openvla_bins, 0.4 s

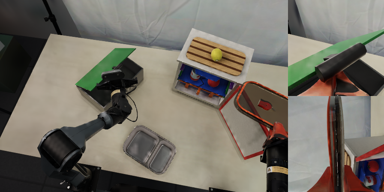R 395 97 613, 34 -74 59, -7 60 79, 14. L -121 -100 879, -17 -72 68, 98 -16 7, 0. Camera 970, 0 -43 -90

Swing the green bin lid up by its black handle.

128 128 128 128 128 128 0 94 90 116 137 128 129 0
